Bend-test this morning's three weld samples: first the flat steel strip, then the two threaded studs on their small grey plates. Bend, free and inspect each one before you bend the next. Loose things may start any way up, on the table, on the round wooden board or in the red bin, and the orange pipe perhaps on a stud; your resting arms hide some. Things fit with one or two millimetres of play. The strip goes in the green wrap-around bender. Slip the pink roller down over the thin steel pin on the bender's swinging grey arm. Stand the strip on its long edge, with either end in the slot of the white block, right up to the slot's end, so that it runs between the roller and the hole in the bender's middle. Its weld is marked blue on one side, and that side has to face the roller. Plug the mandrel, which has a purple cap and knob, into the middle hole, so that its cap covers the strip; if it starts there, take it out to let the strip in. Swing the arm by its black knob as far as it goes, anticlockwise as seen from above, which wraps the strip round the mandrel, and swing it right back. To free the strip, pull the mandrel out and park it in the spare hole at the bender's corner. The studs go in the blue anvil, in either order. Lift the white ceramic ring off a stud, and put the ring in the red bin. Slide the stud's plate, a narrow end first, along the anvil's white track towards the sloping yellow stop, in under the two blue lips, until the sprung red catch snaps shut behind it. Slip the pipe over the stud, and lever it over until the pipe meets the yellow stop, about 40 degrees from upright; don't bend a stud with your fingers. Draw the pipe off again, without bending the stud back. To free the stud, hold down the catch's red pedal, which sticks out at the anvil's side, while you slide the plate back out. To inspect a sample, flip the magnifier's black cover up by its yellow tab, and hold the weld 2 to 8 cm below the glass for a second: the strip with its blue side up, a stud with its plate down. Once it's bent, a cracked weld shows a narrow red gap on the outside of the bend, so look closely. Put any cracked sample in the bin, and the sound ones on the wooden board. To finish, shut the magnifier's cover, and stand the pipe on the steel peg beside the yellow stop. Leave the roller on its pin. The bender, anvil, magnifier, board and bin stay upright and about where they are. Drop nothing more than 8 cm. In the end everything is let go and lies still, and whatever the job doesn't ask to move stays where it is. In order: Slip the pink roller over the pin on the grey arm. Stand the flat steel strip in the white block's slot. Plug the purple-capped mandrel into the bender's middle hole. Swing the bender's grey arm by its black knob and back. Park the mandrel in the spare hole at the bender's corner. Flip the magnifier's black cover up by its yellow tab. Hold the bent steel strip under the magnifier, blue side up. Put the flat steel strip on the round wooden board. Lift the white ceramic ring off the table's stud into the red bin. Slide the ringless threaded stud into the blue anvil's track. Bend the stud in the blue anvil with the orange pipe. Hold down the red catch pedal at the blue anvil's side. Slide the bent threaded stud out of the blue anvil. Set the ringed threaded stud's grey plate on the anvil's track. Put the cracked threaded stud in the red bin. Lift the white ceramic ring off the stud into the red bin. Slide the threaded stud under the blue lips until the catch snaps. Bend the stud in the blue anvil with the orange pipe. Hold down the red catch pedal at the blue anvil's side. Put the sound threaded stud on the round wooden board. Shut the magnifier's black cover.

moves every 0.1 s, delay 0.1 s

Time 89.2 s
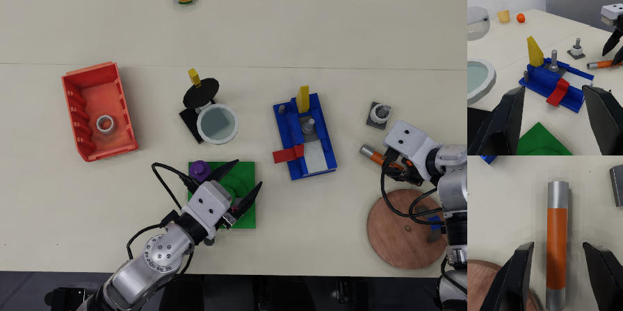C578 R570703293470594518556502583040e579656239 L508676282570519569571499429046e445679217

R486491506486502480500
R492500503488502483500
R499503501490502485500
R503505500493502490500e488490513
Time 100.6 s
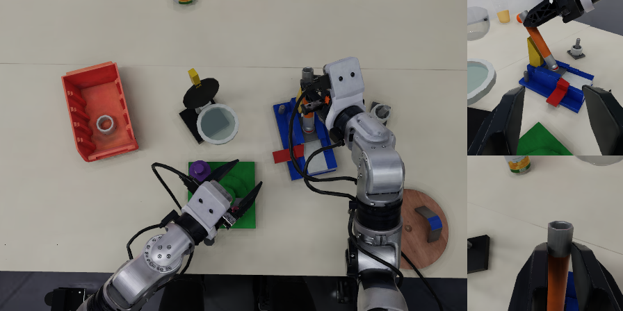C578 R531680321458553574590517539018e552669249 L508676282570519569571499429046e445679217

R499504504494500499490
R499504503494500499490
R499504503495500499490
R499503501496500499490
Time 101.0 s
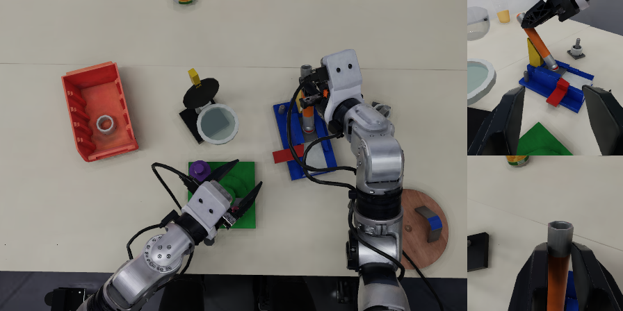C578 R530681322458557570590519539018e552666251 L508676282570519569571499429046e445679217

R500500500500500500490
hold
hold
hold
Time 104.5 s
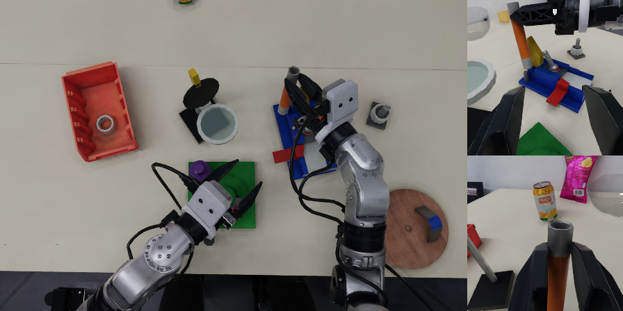C578 R523675319445506583583517554017e548680236 L508676282570519569571499429046e445679217

R498505493518504495490
R499504495512504495490
R499505495508503497490
R497503496504501499490
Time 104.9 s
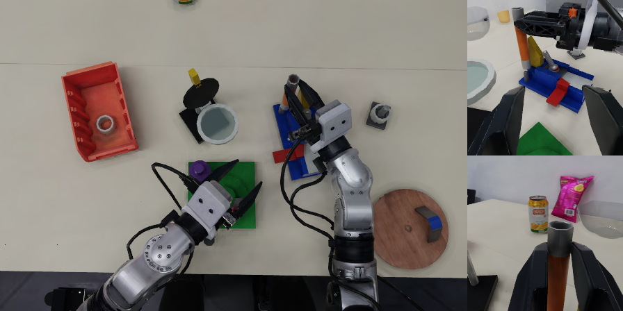C578 R524676318449495586586502551018e547682231 L508676282570519569571499429046e445679217

R496503497
R497503497
R497503497
R497503497
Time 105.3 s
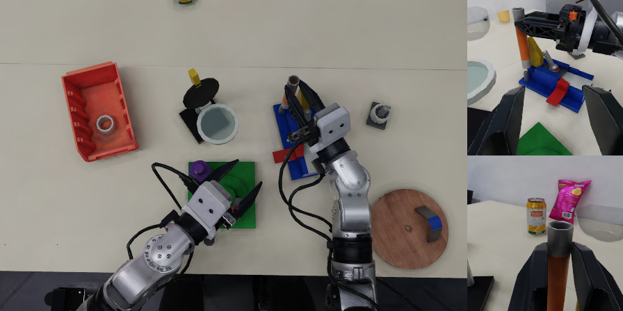C578 R523676318449494586586501551018e547682231 L508676282570519569571499429047e445679217

R497502498
R498501499
hold
hold
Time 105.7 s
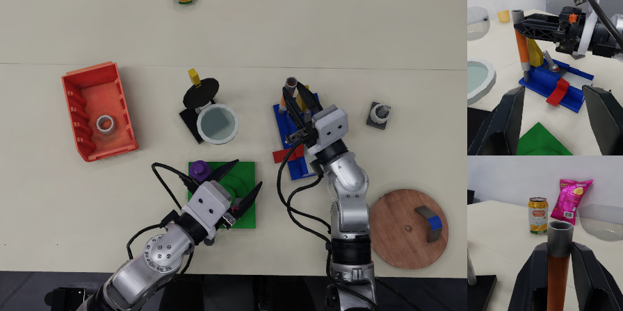C578 R523677317449494586586502551018e547683230 L508676282570519569571499429047e445679217

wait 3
R500503500
R500506500502500501490
R500505500
R500505500
R500505500
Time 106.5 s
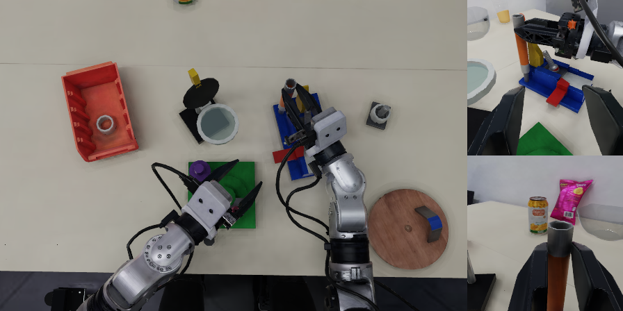C578 R523679317449492586586501551018e547683230 L508676282570519569571499429047e445679217

R500507500
R500507500
R500508500
R500508500
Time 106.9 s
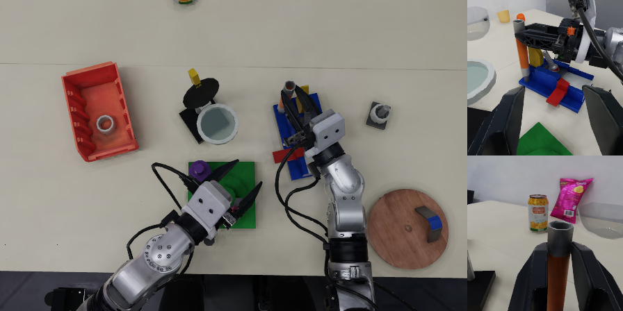C578 R523681317449492586586502551018e547683230 L508676282570519569571499429047e445679217

R500505500
R500505500
R500506500
R500505501
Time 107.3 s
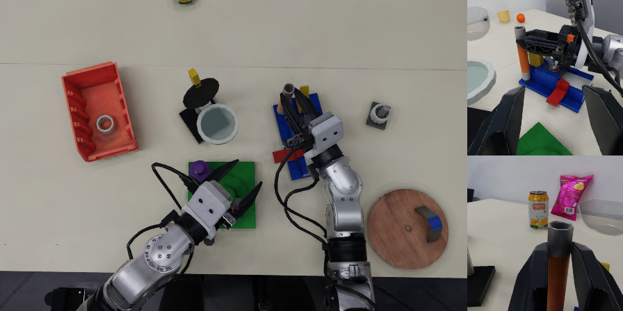C578 R522684317449493586586502551018e546683230 L508676282570519569571499429047e445679217

R499504501
R499505501
R499504501
hold
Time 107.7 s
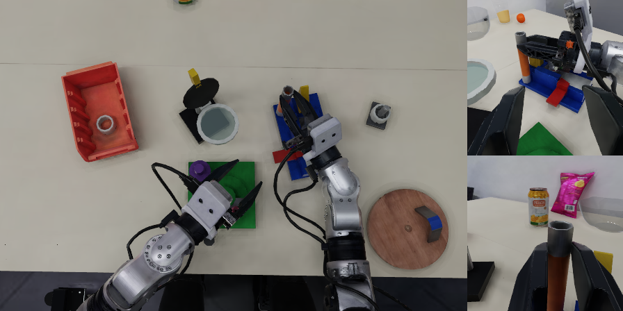C578 R522686317449492586586501551018e546682231 L508676282570519569571499429047e445679217

hold
hold
hold
R500501500499500499514
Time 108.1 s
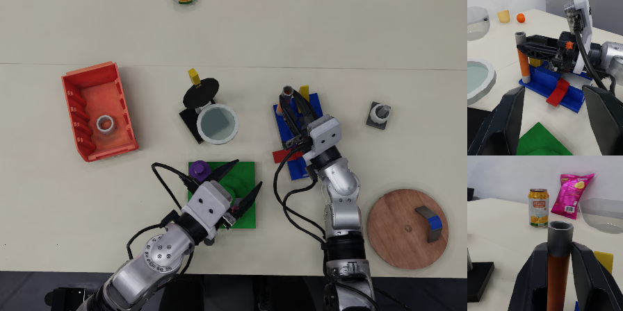C578 R522686317449492586586501551018e546682231 L508676282570519569571499429047e445679217

R500500500499500500514
R500499500500500500510
hold
hold
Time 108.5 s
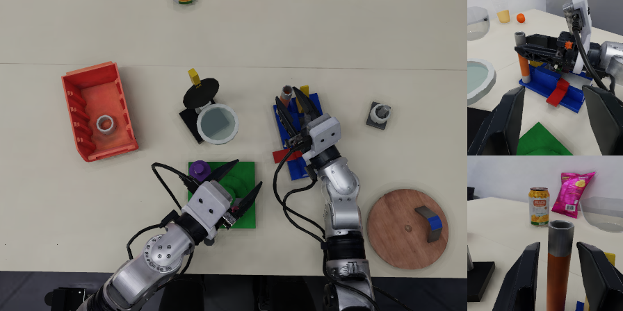C578 R522686317449492586586502552030e547683230 L508676282570519569571499429047e445679219

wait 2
R508495488 L509505504501504509460
R515491475 L518510507503509518460
R520490475495492498500 L521516508504513525467
R521490482490484497500 L517521506503513527486
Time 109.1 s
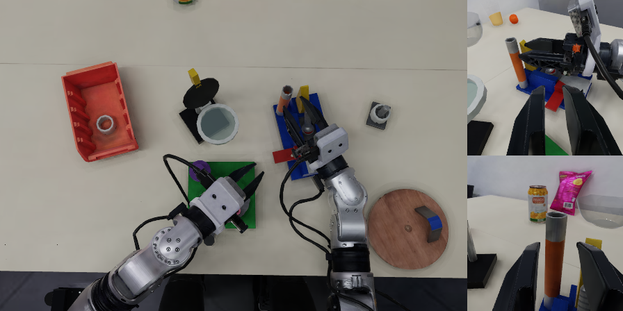C578 R526685311446495584584501554030e550683226 L514677283573527563562513423000e446677227

R523497488483481499500 L513522503503513527500
R522503490478482501500 L511521503504513527500
R520507494476484504500 L507520503504513527500
R518510496475486505500 L506519503503513527500
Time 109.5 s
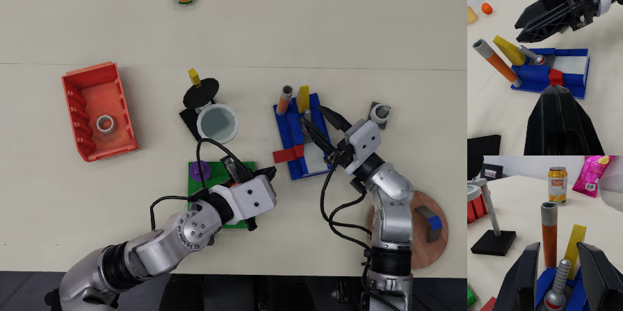C578 R534684307429514569570511570030e561680228 L519683284572546552539535415000e448670240

R514515497476490507500 L503520505503513527500
R510516497478492508500 L502520506502513527500
R505515497482494508500 L501522510502513526500
R505513498485496507500 L501523513501513526500
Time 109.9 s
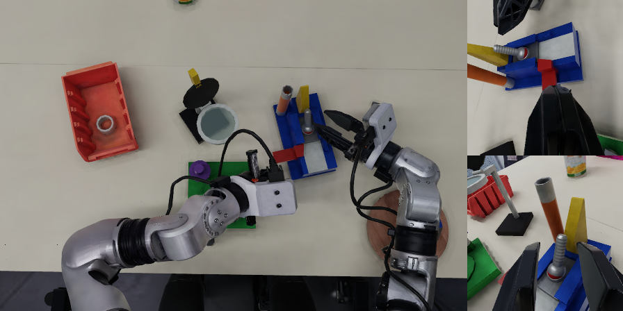C578 R537689306420524555559535572030e566675235 L521690284563566541510546412000e452661251

R504509499489499506500 L502525516500514523500
R504506500493500504500 L502525520501514521500
R503502500496500502500 L501523521501511517500
R503499501 L502518521501509514500
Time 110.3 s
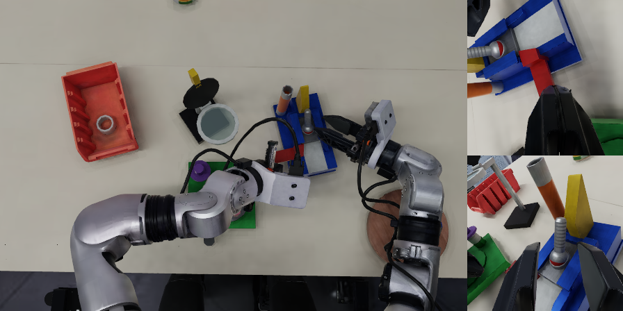C578 R537692305417525550556545570030e566673237 L523700288550581530481544412000e458654257

R503497501 L500511518502505509500
R503497502 L500505516503503505500
R503497502 L500499512503501502500
R503497502 L501494510503500501500
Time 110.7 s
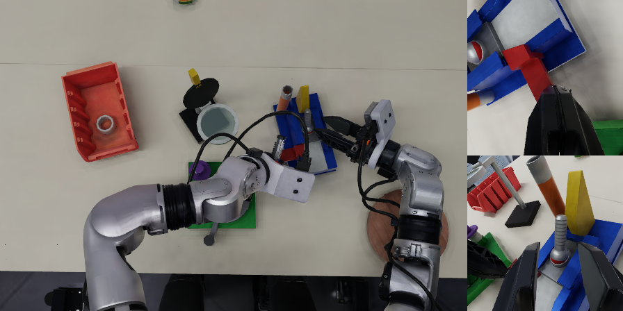C578 R538692305417526550556545570030e566673238 L523705290545586526472541413000e462652259

R502497501 L500492510503499500500
R502497501 L500492509503499500500
R501498501 L500492509503499500500
L500492510503499500500
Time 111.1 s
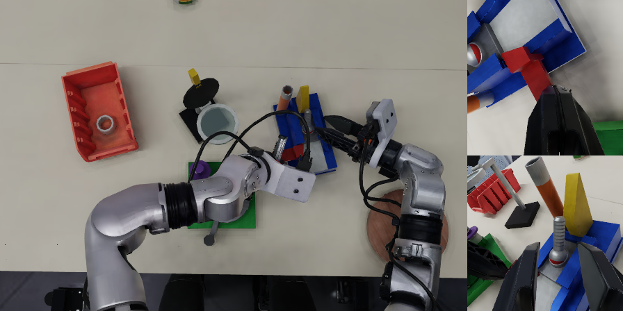C578 R538692305417525550556546569030e566672238 L523704290544586526471541413000e463652259

L500494508503499499500
L501496504
L502496502
L501498501
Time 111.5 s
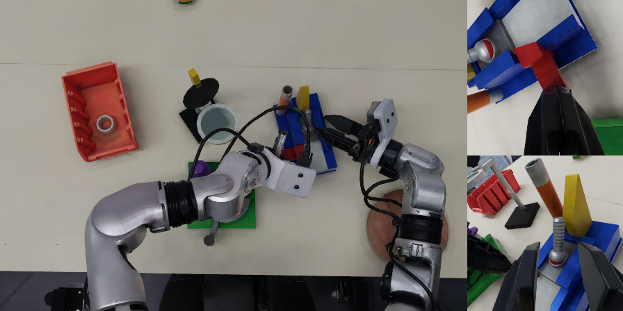C578 R538692305417525550556546569030e566672238 L523703292545585528472543414000e463652260

hold
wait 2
R494503504 L499503502
R489505506501500500500 L498506503501500501500
R488508507 L497508503
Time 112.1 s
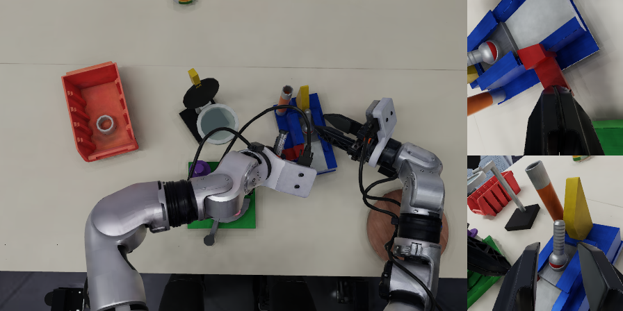C578 R536691307417524551556545570030e565672239 L523703293545584529472544415000e463652260

R490510505 L498510500
R492509504 L499510498
R493508503 L500509498
R493507503 L499509498
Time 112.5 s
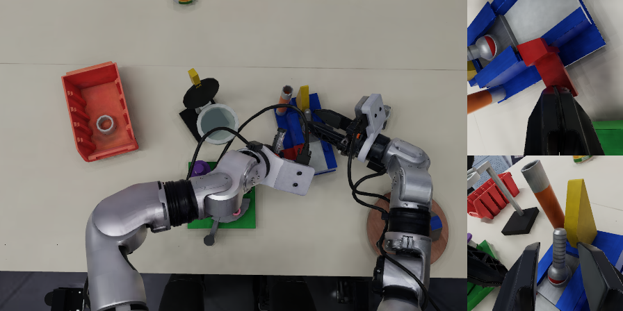C578 R533694309417524551556545570030e563672241 L523705294545584530473545415000e463653259

R494506502 L499511497
R495506501 L499513497
R496505500 L500511497
R497504500500499499470 L500508497
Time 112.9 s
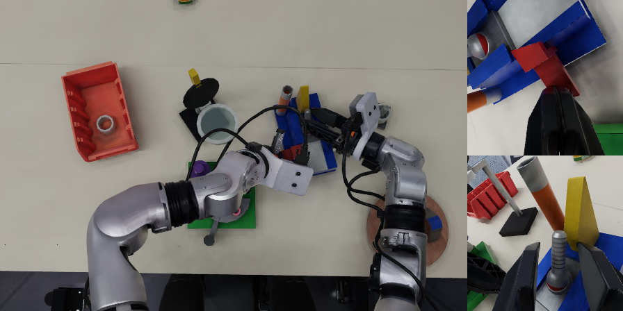C578 R532695310418524551556545569030e562672242 L523707294545584530473545415000e463654259

R498503499500499499470 L500506497
R498503499500499499484 L500506497
R498503499499499499490 L500505497
R498503499499499499490 L500505497
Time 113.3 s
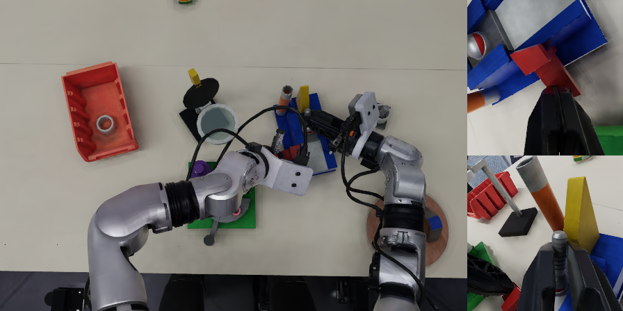C578 R532695310417524551556545570011e562672242 L523707294545584530473545415000e463654259

R499503498499499499490 L500505496
R499503498 L500505497
R499502498 L500505496
R499502499 L499505497
R500502499 L500505497
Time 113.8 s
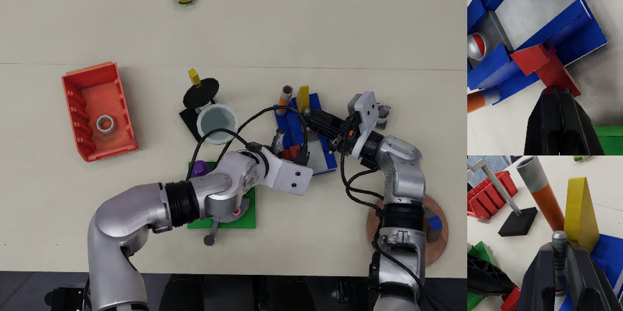C578 R532695310417524551556544570011e562672242 L523707294545584530473545415000e463654259

R500502499 L500505497
L499505497
L500505496
L500505496
L500505497
L500505497
L499505497
R502501493 L499505497
R503501486 L499505497
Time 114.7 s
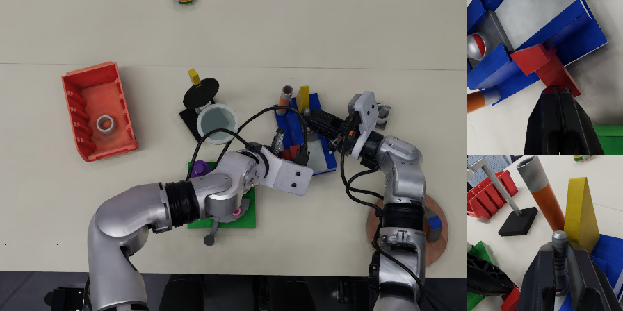C578 R532695309417524551556544570011e562672241 L523707294545584530473545415000e463654259

R504500482 L500505497
R504500481 L500505496
R505500481 L499505497
R505500481 L500505497
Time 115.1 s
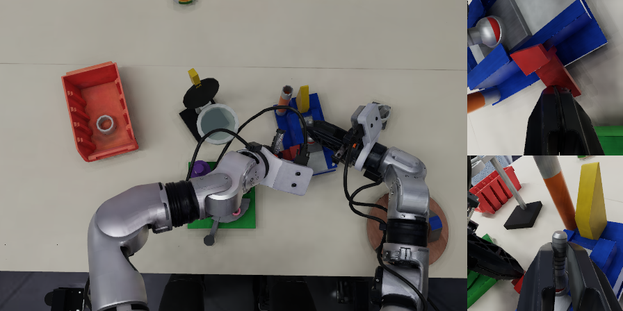C578 R533695303418524551556543570011e564676235 L523707294545584530473545415000e463654259

R505500481 L500505497
R505500480 L499505497
R505500482 L500505496
R505500485 L500505496
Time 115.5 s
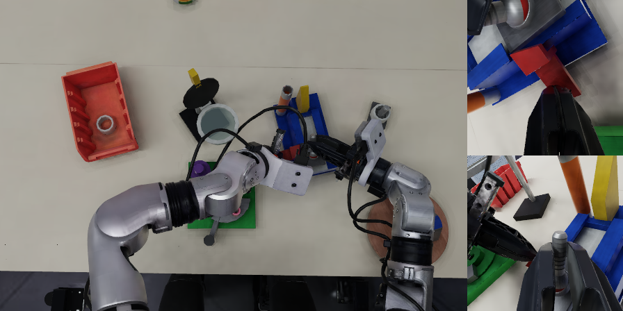C578 R534695297417524550555543571011e565678229 L523707294545584530473545415000e463654259

R505501490 L500505497
R505501493 L500505497
R505501497 L499505497
R505501499 L499505497
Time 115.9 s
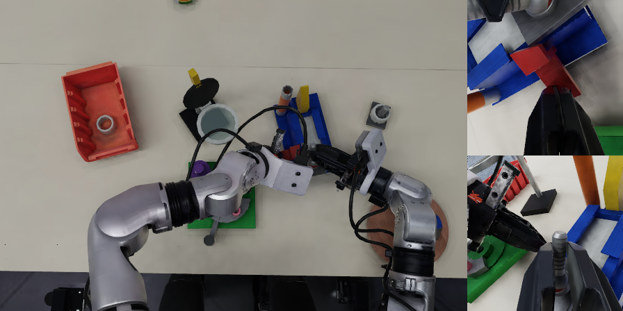C578 R534695294416524549555544571011e566679226 L523707294545584530473545415000e463653259

R505501500 L500488496
R506501500 L500470497
R506490498 L491454486497493497500
R505479497 L481449477496486493500
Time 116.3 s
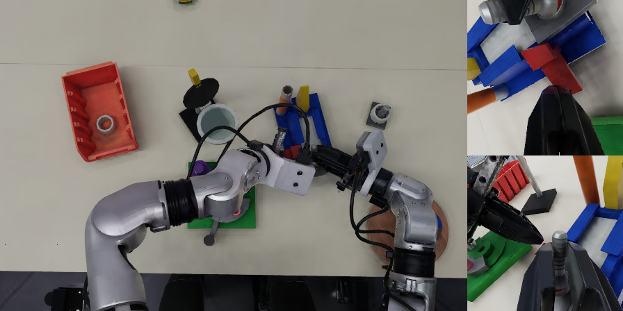C578 R535695293417525550556545570011e566679225 L522699294544584531474545415000e460651259

R488478496502501498490 L470456470494483487500
R473480498507501495490 L465463471493482483500
R452481494512503490490 L457471475493482480532
R438480490516504486490 L457472476493484479532
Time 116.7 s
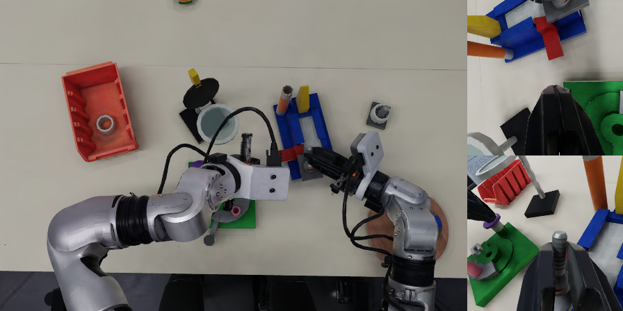C578 R527691291420529553560540569011e563681223 L508686285550579535503538408009e446650251

R430481491519508487490 L458475478493486479522
R430485494521511489490 L462476478493488478505
R438498512512509496490 L469479479493490479500
R446506529504505502490 L474480482493492479500
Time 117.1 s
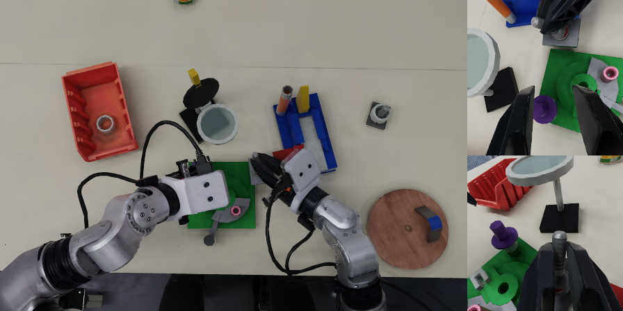C578 R503689290431530566572521566011e550685221 L491681277560571537530523407031e432652233

R464510536500498511490 L483485484493494480500
R480509532500494518490 L486490486493494481500
R493501525502493520490 L492493490495495484500
R497494519504494519490 L495497491495496486500
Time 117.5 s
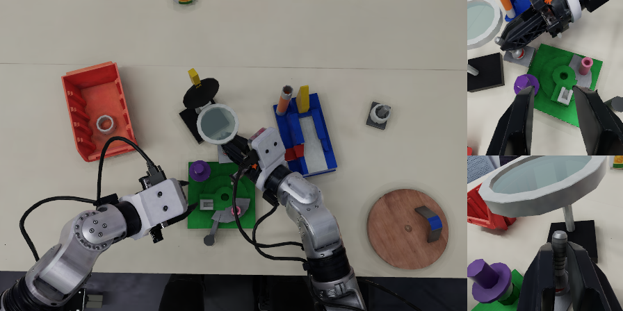C578 R495694302425521562566533568011e543683228 L485679272571561536541506409031e427653219

R497490512505495514490 L498499493496497490500
R498489509505497510490 L498501494496498493500
R498488505504498506490 L500501495497500496500
R497488503504499504490 L500502496497500498500
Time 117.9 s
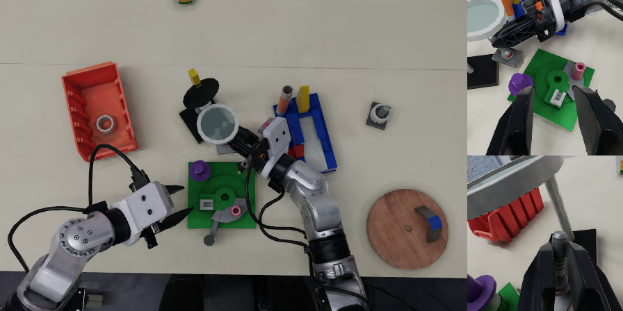C578 R495695304421512560559540570011e543682232 L484678271575555537543501410031e427654214

R496487503504499502490 L501503496
R496487503504499502490 L500503496
R495487502504499502490 L501503496
R496490501504499502490 L501503496
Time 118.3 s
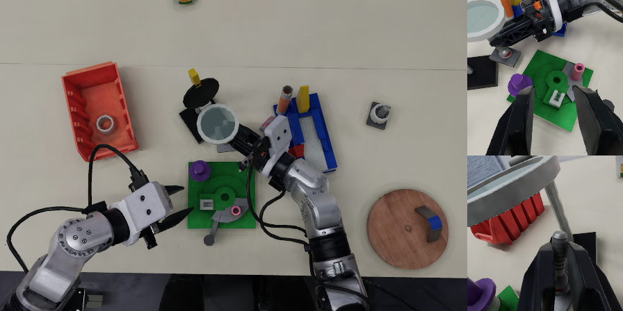C578 R495693305420510560558540571011e543682232 L484678271575555536543500410031e427655214

R498493501503499501490 L500503497
R498496500 L500503497
L500502498
hold
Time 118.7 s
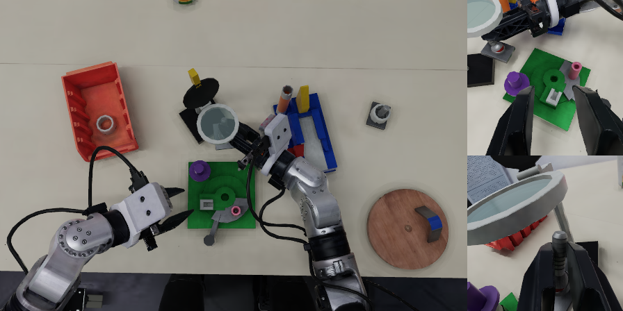C578 R495691305420508559557538573011e543682231 L484679270576555535543498410031e427654214

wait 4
R508499494503507493490
R516497488507513485490
R523492479511517479490
R526486476513517478490
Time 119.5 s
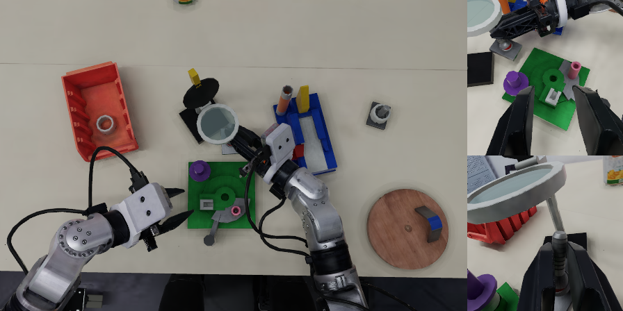C578 R500692301430515570571526566011e545684224 L484679270576555535543498410031e427654214

R532484466511514481490
R537483459508512484490
R541492454500511492490
R542499452495511500490
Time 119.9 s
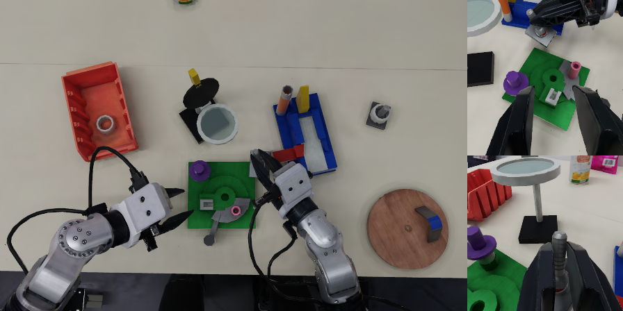C578 R512689287445522581583507555011e549685206 L484679270576555535543498410031e427654214

R540513460490515508490
R538520468489518513490
R535521478491521515490
R535522483492522515490
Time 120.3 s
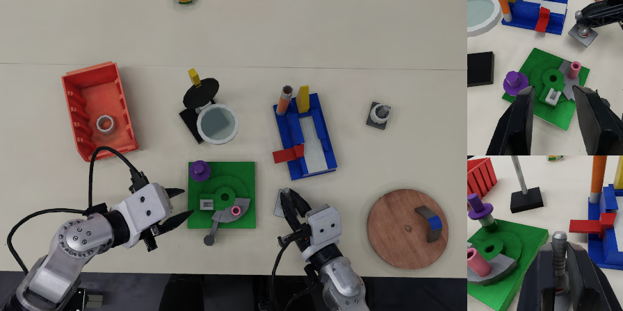C578 R525696273459528587590525535011e547680188 L484679270576555535543498410031e427654214

R533516486495522515490
R532512487497520514490
R521510491499513508490
R511511494499506503490
